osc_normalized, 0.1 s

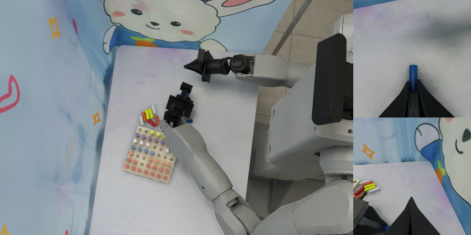R 440 -248 144, 92 0 -39, -1 -100 -2, 0. L 431 -165 17, -17 -70 -70, -97 24 0, 12. Camera 396 278 1399, 4 -25 -97, -99 -16 0

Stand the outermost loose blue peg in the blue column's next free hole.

[0.000, 0.000, 0.000, 0.000, 0.000, 0.000, 1.00, -0.007, 0.005, 0.055, -0.028, -0.053, -0.065, 1.00]
